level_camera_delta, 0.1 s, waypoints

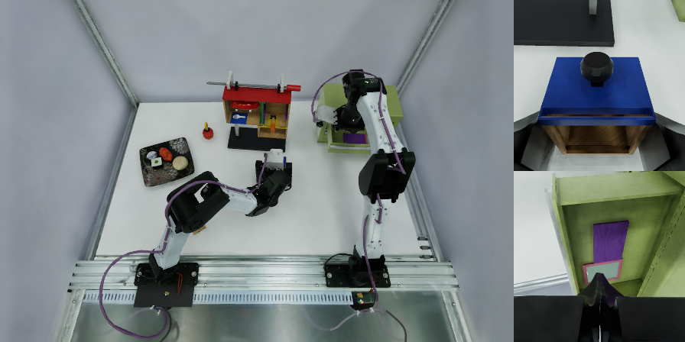R 323 769 620, 1 98 20, 6 -20 98, 0. L 59 896 545, 15 29 94, 99 -8 -13, 74. Camera 951, -1 86 51, 100 1 0

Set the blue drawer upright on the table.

R500499500500500499501 L561474529528509499458
